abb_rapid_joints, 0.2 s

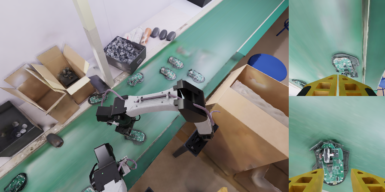R joints 40 117 90 -64 1 14, 290 16 72, 0 -1 -100, 44 -90 0, 31. L joints -17 67 40 -59 -23 85, 193 241 94, 18 36 -91, -97 21 -11, 0. Camera 80 115 811, 33 -34 -88, -72 -70 0
T_ROB_R: MoveAbsJ [40.1,116.5,89.6,-63.8,0.5,14.2], vmax, fine, tool0;
T_ROB_R: g_MoveTo 31.1;
T_ROB_L: MoveAbsJ [-17.5,67.1,40.2,-58.9,-23.1,84.7], vmax, fine, tool0;
T_ROB_L: g_MoveTo 0.0;

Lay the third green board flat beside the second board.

T_ROB_R: MoveAbsJ [41.1,116.4,86.2,-61.3,0.0,13.7], vmax, fine, tool0;
T_ROB_R: g_MoveTo 30.1;
T_ROB_L: MoveAbsJ [-16.0,65.7,41.8,-60.0,-23.2,86.2], vmax, fine, tool0;
